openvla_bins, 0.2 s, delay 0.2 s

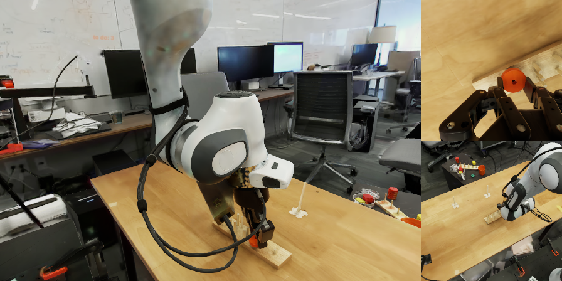R 110 224 583, 20 89 41, -27 -35 89, 37. Camera 442, -5 -95 -31

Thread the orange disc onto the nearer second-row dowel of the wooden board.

130 129 130 126 128 131 1
